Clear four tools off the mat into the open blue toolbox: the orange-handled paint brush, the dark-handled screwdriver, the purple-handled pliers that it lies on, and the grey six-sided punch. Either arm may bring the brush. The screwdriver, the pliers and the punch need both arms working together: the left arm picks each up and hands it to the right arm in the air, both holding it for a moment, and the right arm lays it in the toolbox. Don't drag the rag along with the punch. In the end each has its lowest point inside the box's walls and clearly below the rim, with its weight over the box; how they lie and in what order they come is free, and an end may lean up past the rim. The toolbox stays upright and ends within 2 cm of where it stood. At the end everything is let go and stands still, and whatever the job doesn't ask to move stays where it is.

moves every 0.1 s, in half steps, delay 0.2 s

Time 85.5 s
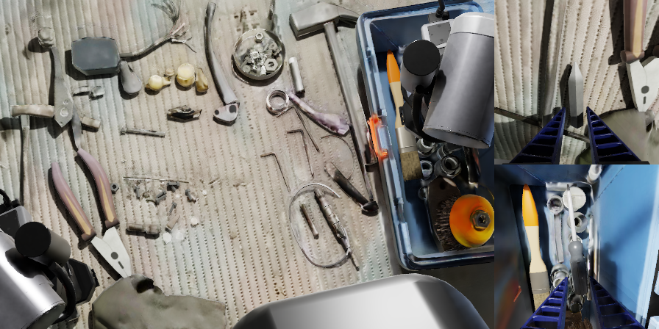C579 R565751318515598516597483515032e609662284 L438766259499600500592501540031e396679215

R486428500499500506500 L500502500500500500470
R482428499498500512500 L502502500500500498470
R484430501500500512500 L502500500500500500484
R480438500499500518500 L502500500500500500484
R474444497497500526500 L500500498498500500484
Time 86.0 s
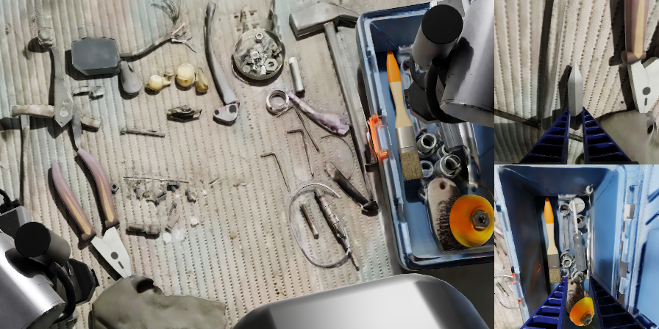C579 R562733317510598514598488515032e611654283 L438767259500600500592500540017e396679214

R484466501499500516500 L500480498
R498490502 L502460500
L512442514505500497490
L521442520505502493490
L521450520503502492490
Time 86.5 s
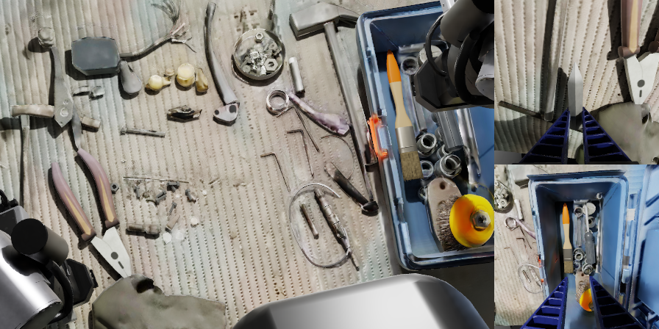C579 R558725317498599513599500515032e614649280 L439762258500600499591500540017e395678215

L514466515e499498504
L516476515503502494490e502504502
L522480514503502492490
L518482513503502494490
L516486511503502494490
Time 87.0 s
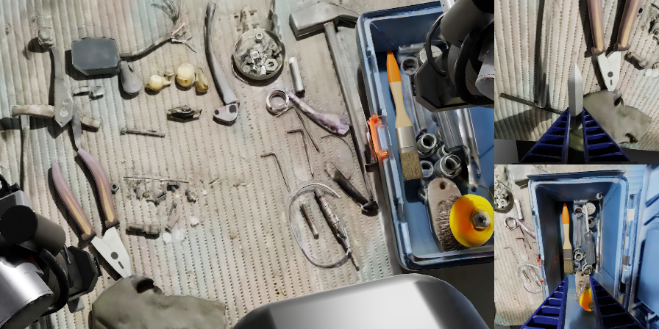C579 R558725317498599513599500515032e614649280 L443752261506600501592494539017e395675217

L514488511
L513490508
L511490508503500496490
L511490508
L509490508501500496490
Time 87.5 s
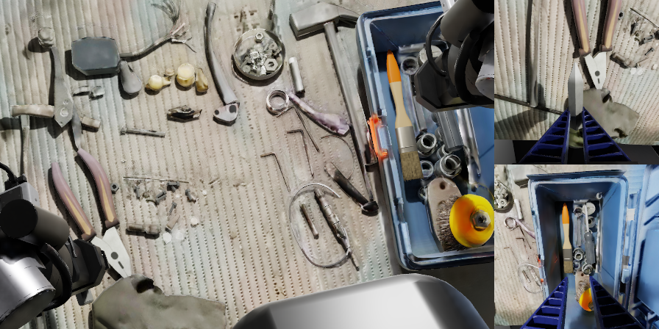C579 R558725317498599513599500515032e614649280 L446750264509600502592491538017e395675218

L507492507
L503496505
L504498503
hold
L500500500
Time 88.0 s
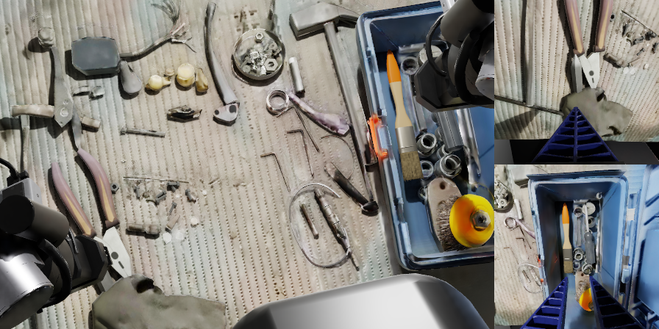C579 R558725317498599513599500515032e614649280 L448748265511599503592489538000e395675219

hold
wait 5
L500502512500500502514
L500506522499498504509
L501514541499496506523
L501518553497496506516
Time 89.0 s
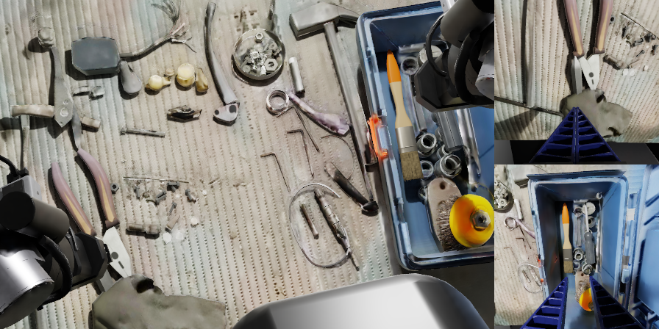C579 R558725317498599513599500515032e614649280 L448749267510599503592490539010e396677222

L500518557497496508531
L497516550497496508523
L499514540499496506513e517496542
L500508524e505486527
L498506520500498502521
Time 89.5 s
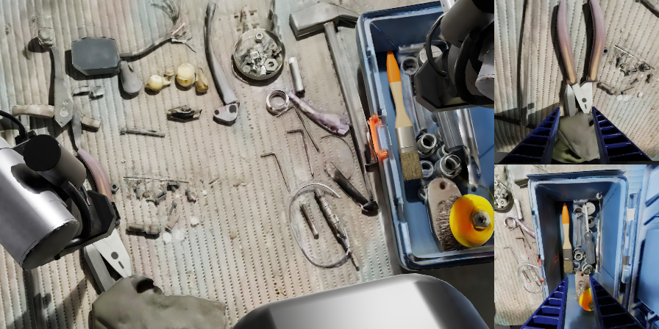C579 R558725317498599513599500515032e614649280 L447752278505600501591495542046e401681231

L498508520497498504521
L502508521497498504513
L501506516
L500504514e503488517
L500504512e503486517
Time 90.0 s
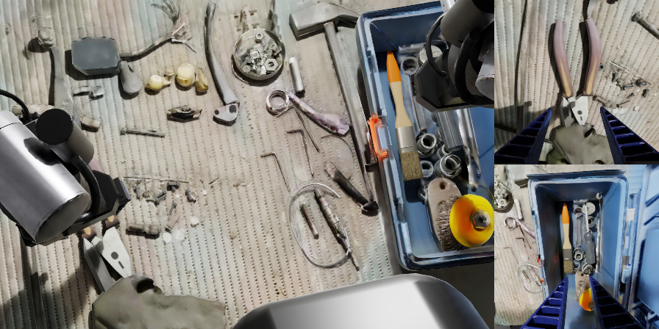C579 R558725317498599513599500515032e614649280 L447754284502600500590498544068e404680237

L498504512499500504500
L498506510
L502504511
L501502506
hold
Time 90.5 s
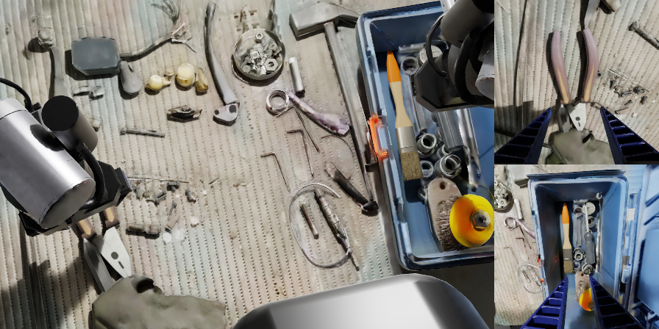C579 R558725317498599513599500515032e614649280 L447755287501600500590499544068e405679240

hold
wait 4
L498524500500496500500
L498546500
L499550496
L498542498
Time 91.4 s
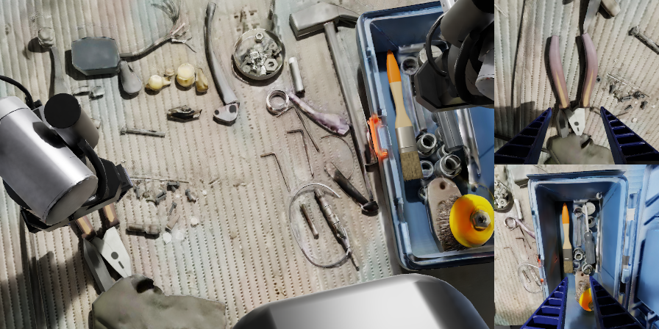C579 R558725317498599513599500515032e614649280 L447758288500600500590499544068e406680240

L498530498
L501522496
L502512498
L500506498
L500502500500500500460
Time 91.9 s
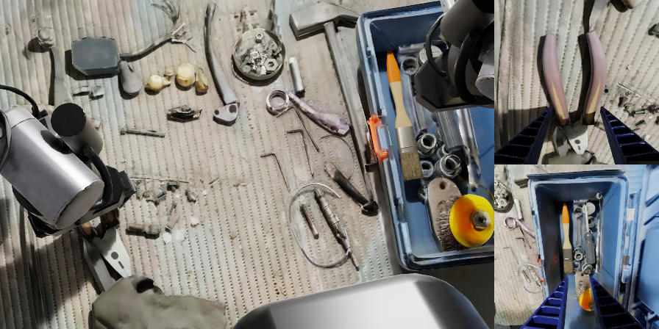C579 R558725317498599513599500515032e614649280 L447766287500600500589500545068e407684240

L500502500500500500460
L500502500500500500460
L500502500500500500460
L500502500500500500460
hold
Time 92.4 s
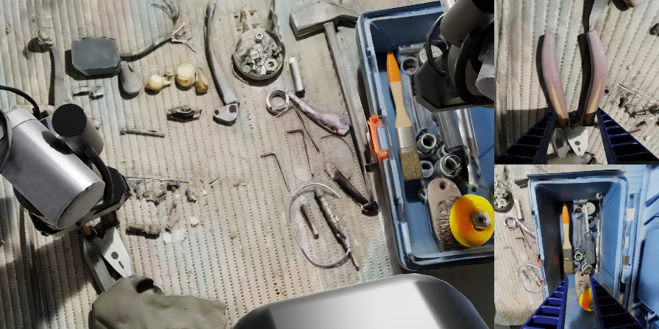C579 R558725317498599513599500515032e614649280 L447766287501600500589500545056e407684240

hold
L500484500
L500466500
L513436504503500496490
L527418511506502491490
L542422518507504485490
L547436519507504481490
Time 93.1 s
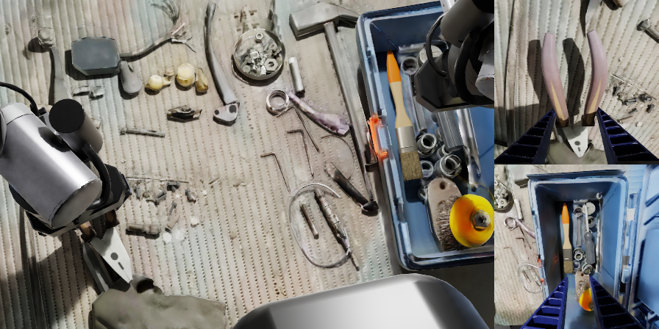C579 R558725317498599513599500515032e614649280 L449758287502600500590498544056e406681240

L528464511506502489490
L507486505
L500496502
hold
hold
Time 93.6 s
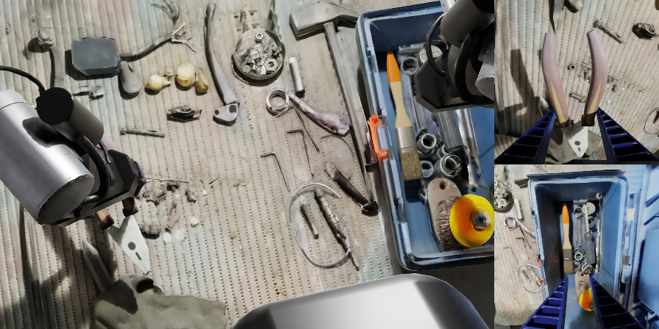C579 R558725317498599513599500515032e614649280 L456748289511599503590489542056e405678241

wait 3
R487498492499500506500 L519488507503504492490
R473496483498498514500 L541480511505506485490
R461492477496498520500 L560472515508506477490
R458492474496498522500 L569470514508508475490
R459492477498498520500 L565472514508508477490
R458492474498498522500 L565472514508508477490
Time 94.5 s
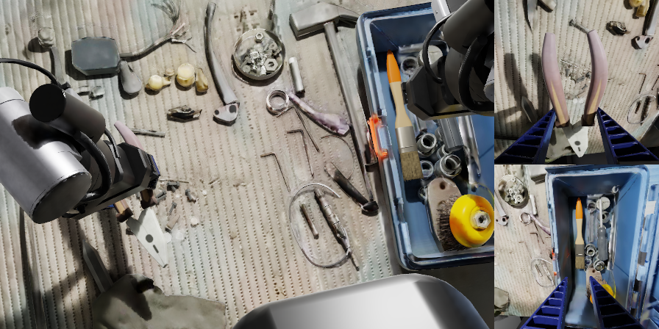C579 R552724313487599511598511516032e616649279 L464744292522597507589477538056e405679241

R454492472496498524500 L567470514508508475490
R458492474496498522500 L567470514508508475490
R458492474496498520500 L565470514508508475490
R456492472496498522500 L569470514508508475490
R458492472496498522500 L564470516508506475490e522530504
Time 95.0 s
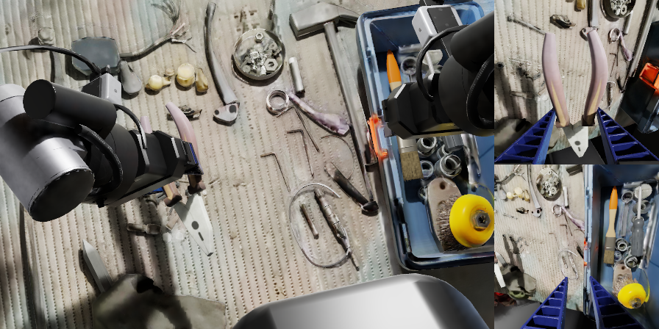C579 R541722307468595507594530517032e619648275 L480736295542590512585456530056e407682242

R458492472496498522500 L564470516508506475490e524532504
R454492472496498524500e510518488 L566470516507506475490
R458492472496498522500e510520488 L565470514506508477490
R449490467495498526500 L557474512508506479490
R440488463497496530500 L550474513507506481490
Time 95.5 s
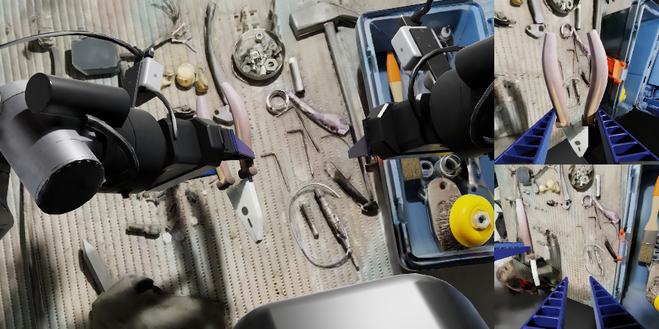C579 R529720300450586503586549517032e621650272 L496729299561578514575437520056e412687243

R460494473496498520500 L531484508502504486490
R460500475497498518500 L513492504
R442500471496498524500 L504498501
R452502471495498517500 L504498499
R460522485499498508500 L504498499
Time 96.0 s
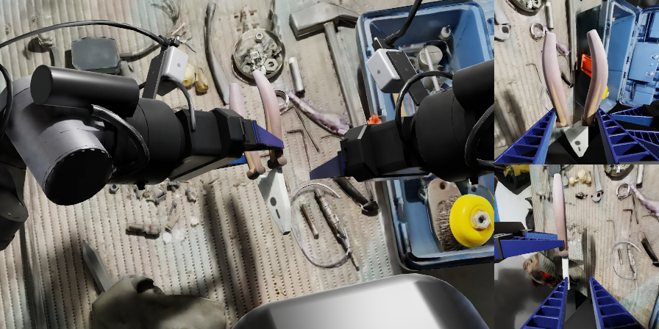C579 R515719292431572499571568516032e622657271 L504725301569571515569429516056e415690244

R452542496 L504498501
R464530496 L504498501
R476520498 L504498501
R477522502 L504498501
R484516497498500500468
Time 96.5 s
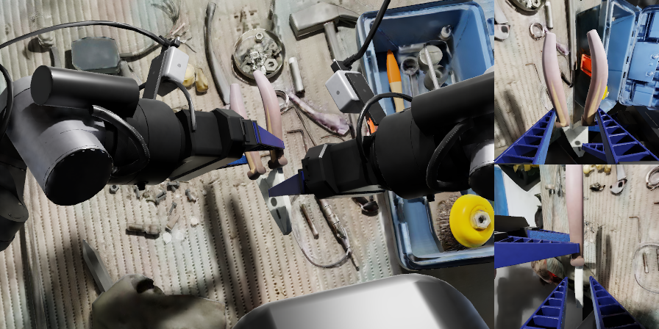C579 R506725290429570498569571516032e618665274 L504725301569570515569429516056e415690244

R496504499498500500468e496514499
R500500502500500500482e501508496
R498498502500500502489
R498498500500500500489
R498498500500500500489
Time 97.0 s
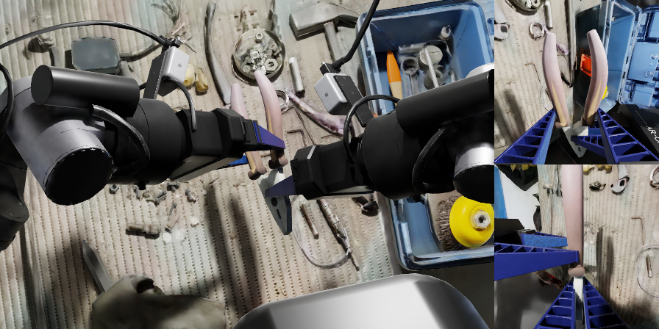C579 R504727290429570497569570516012e616669275 L504725301570570515568429516056e415690244

hold
hold
hold
hold
L502498498500500500516
L502498498500500500516
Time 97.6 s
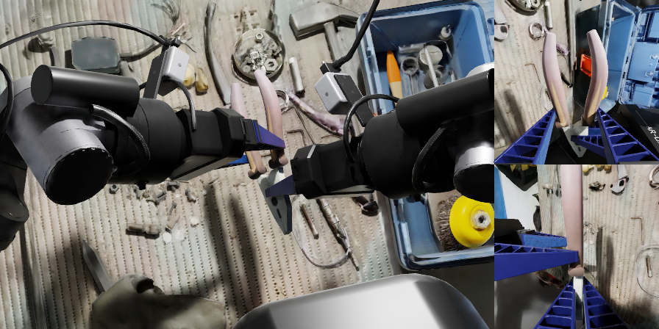C579 R504727290429570497569570516012e616669275 L504725301570570515568429516056e415690244

L500500498500500500514
L494506499
L494506499
L494506499
L494506499
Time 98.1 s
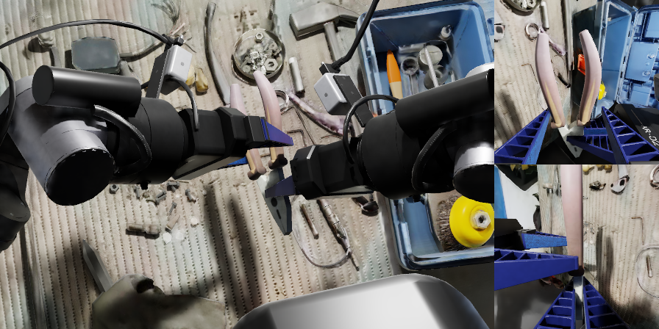C579 R504727290429570497569570516012e616669275 L505724301570569515568428515071e415689244

L487498496
L479490494
R511498508503502492490 L463478491499498504500
R524496514505502485490 L450472487
R542494524507502473490 L443494478498496514494
R554492530508502465490 L440522471494494521494
R557488534511502463490 L443536466492496523491e483494481
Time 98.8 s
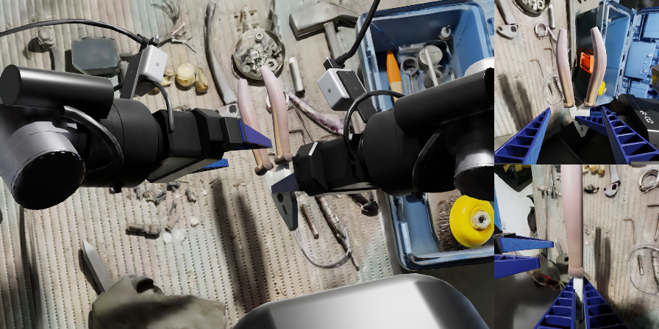C579 R508727291435576499575564516012e615666277 L497719299568572515569430517070e411687242

R557490534511504463490 L443542467492494525494e485496481
R557490534511504461490 L445540468492494525490
R557490534511502461490 L443542466492494525493
R556490536511502463490 L443542466492494523491
R561492535511504463490e469490523 L443542466492494523494
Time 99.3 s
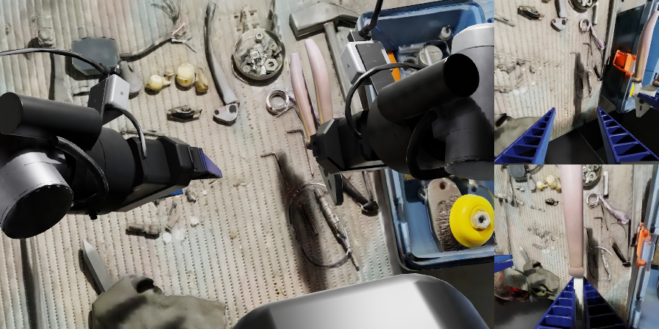C579 R522724299463593507592535518012e610658283 L483728291552585513581447525056e406684237

R566494530511506463490e474492518 L445540466490494525490
R568496526508504465490 L447540466490494523493
R547498519506502477490 L465526480495498515500
R550502513506504479490 L467524480496498513494
R567506512507504475490 L461528477495496517494
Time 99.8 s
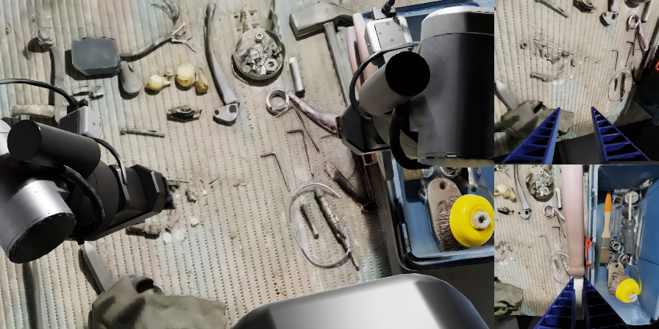C579 R537722306493598516598504518012e604654288 L471737284534593510588465532043e403681234

R567508512505504474490 L462528475493494517500
R557528510504502480490e504484499 L466526476493496515494
R553548509505502483490e507492497 L461528477495496515494
R555556508503502482490 L460530475493496517500
R538562503502502490490 L460530475493496517500
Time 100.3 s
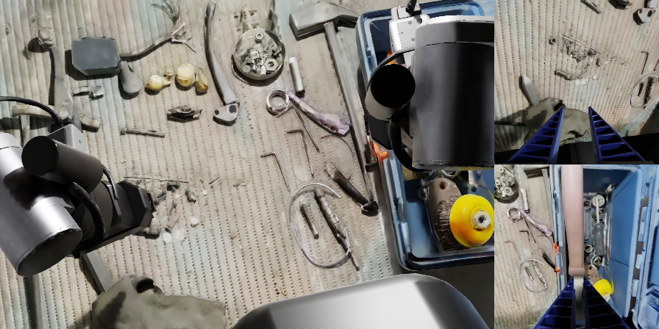C579 R552728309512597521597484516012e604653288 L462743279520598507590479537033e401680232

R524572500 L459530479495496515500
R517570497 L461528477494496513500
R514548499 L475520481494498509500e492486499
R512538500 L478518488496498509500e494484501
R512538502 L477516490498498510500
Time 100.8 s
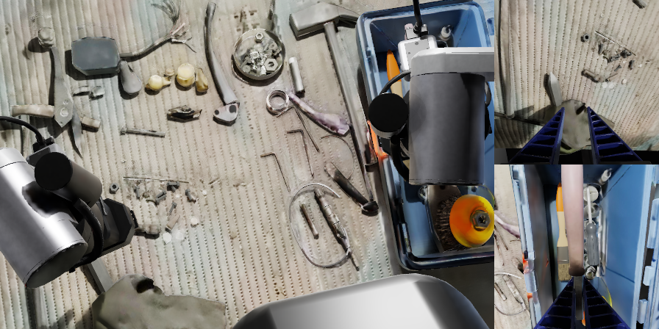C579 R556742310516596522597481516012e605658287 L454749275510599503591490540033e401680230

R513538498 L478516488497498508500
R510530500 L482514489497498506500
R508524501 L483512491497498506500
R508520501 L485510491
R510516500 L487508494e494486501
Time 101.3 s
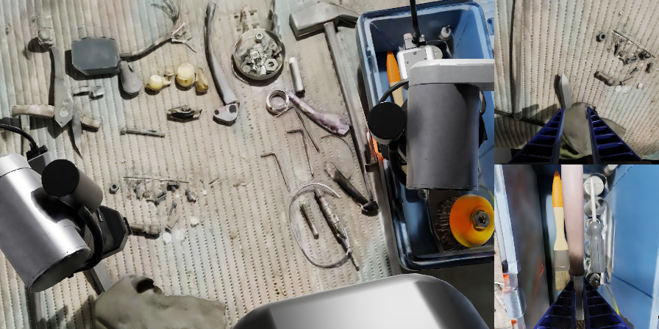C579 R557750310516596522597481515012e605662286 L451752273505600501591495542033e400679231

R508514499 L487508494499498504500e493484503
R508514501 L489506494
R508514501 L491506494499500504500
R510514502 L489506494
R508510499 L491506494
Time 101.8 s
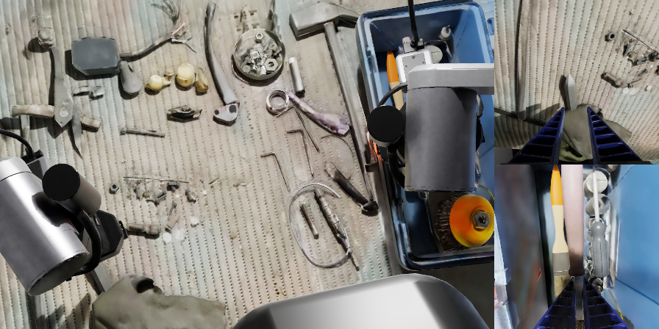C579 R558753310516596522597481515012e605663286 L449754272503600501590497543033e399677230

R506504499 L492504497
R506502501 L494502497
R506502501 L494502497
R506502501 L496502497
R506502501 L496502497
R506502501 L494502497
R504500501 L494502497
L496502497
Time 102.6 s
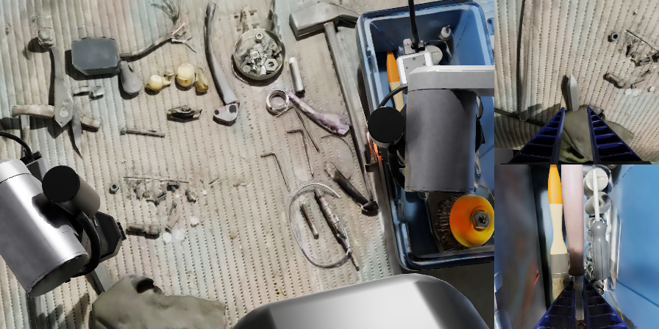C579 R559755310516596522597480515012e605664286 L448754271502600501590498543033e399677230

L496502497
L496502497
L494502497
L494502497
L496502497
L496502497
L496502497
L496502497
L496502497
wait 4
R500500500500500498517 L501522494497496504500
R500500500500500498517 L502546488497492504500
R500502500500500500514 L506550487498494502500
R502502498 L503544492
R498484498 L504530499
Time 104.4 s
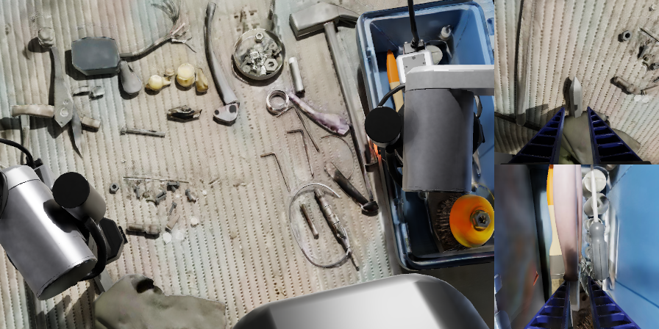C579 R559754310517596522597479515027e604664286 L447761270499600499589501546033e400680230

R496466497 L504520499
R492444499 L504510501
R490432498 L504506501
R490444500 L504504501
R488446500499500506500 L504502501500500498468
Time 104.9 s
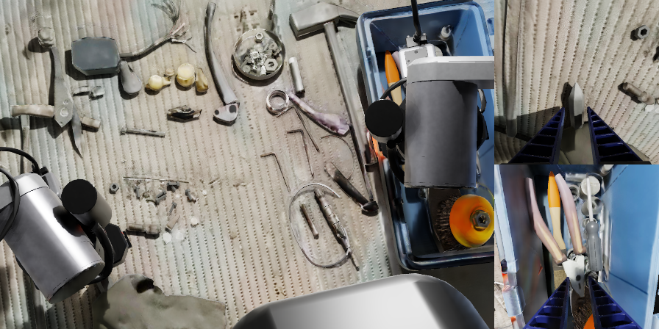C579 R557744310518596521597479514028e605659287 L448766269499600499589501546033e401683229

R485438495498500510500 L502502500500500498468
R482428501500498510500 L502500500500500498479
R488458498499498506500 L502500500500500500479
R484462499499500516500 L502500500500500500479
R475454493495500526500
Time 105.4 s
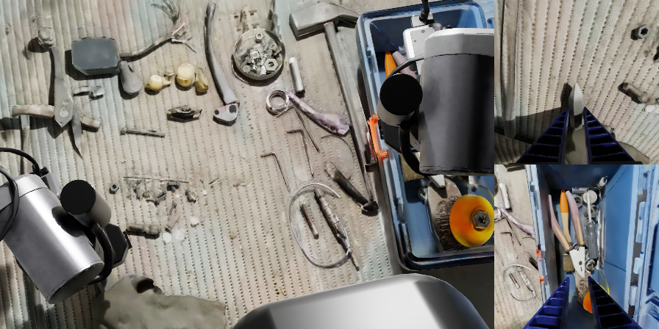C579 R554730310511597521598485515028e607652286 L448766269500600499589501546022e401683229

R482466499499500518500 L495498515
R496492499 L487494530
R501504496 L480484545
L481476547
L496454536503500496490
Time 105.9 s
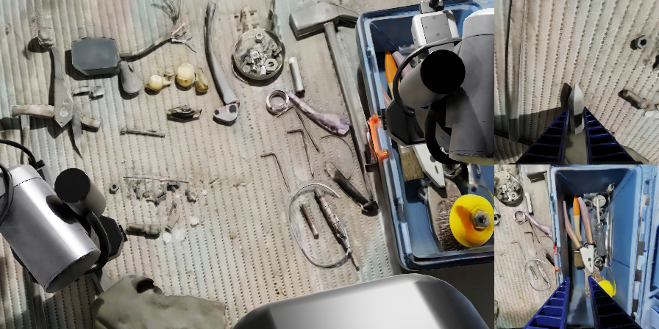C579 R551724309501598519599497515028e611648283 L446766272499600499589501546022e401682230

L510440522503500494490
L513440517503502494490
L510458512
L516470513503502494490
L523476510503502492490
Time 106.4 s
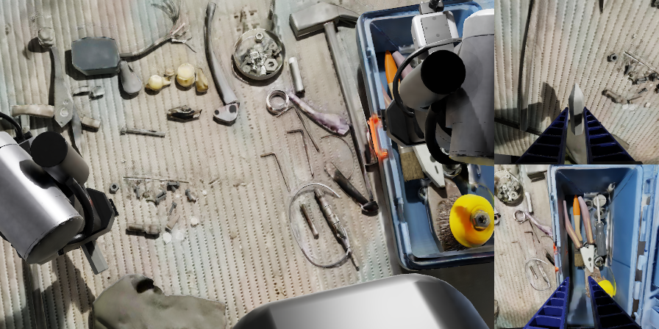C579 R551724309500598519599497515028e611648283 L446755278502600499589498545022e401677233

L523478510505502493490
L519482509503502494490
L515484509503502494490
L513486508
L513488506503500496490
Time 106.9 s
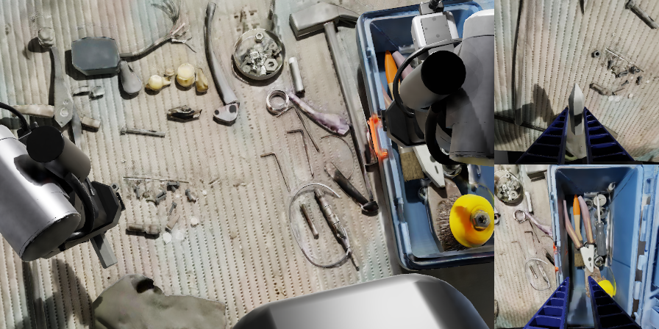C579 R551724309500598519599497515028e611648283 L450750280507600501590493544022e400676234

L511488504501500496490
L513488504501502494490
L511490506
L507492505
L505494505
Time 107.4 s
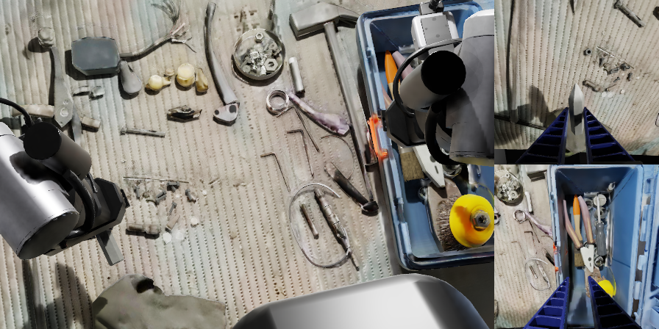C579 R551724309500598519599497515028e611648283 L452747280510599502590490543022e400676235

L504496503
L504498503
L504498503
L504498503
L504498503
L504498503
L504498503
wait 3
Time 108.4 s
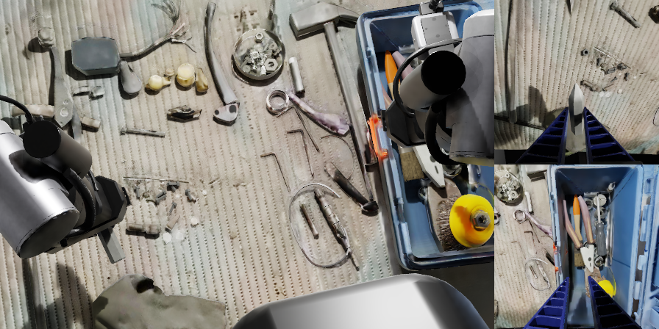C579 R551724309500598519599497515028e611648283 L453747281511599502590489543022e400676235

hold
R489498496499498506500 L523490508503502492490
R477496492498496514500 L544482516507504483490
R470492488496496520500 L559476523510508479490
R468492488496496520500 L561474523508508479490
R466492488496494522500 L564472526508508477490
R479494492498496514500 L538484517506504487490
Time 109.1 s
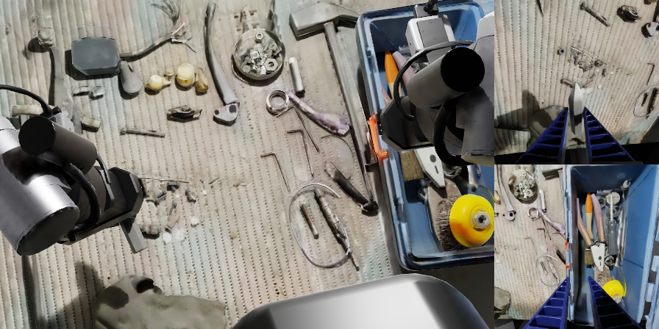C579 R546724307490598517598507517028e613647281 L462743284522597506589477539022e401677236

R481494493498498512500 L538484515506504487490
R470494488497496518500 L553478520507506481490
R466492488496494522500 L564472526508506477490
R479494492498496514500 L538484515504504487490
R479494492498498514505 L540484515504504487490e515522505
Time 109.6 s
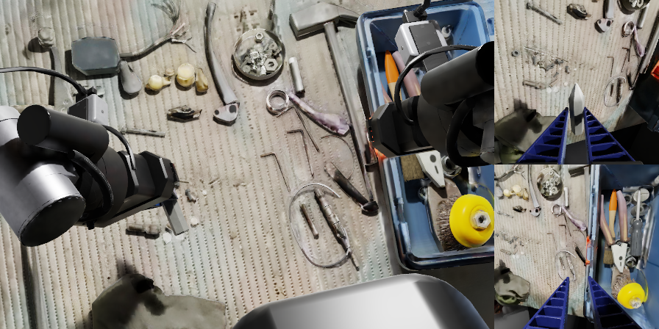C579 R539722304474596513595523521028e617647278 L475737290538592511586460532022e404679238

R470494488495496519505 L553478522507506481490e521528508
R466492488494496521500 L564472526508508477490
R480494496498498512500 L538484515505504485490
R481494495498498514500 L538484515507504485490
R471492491496496520500 L551478519507506481490
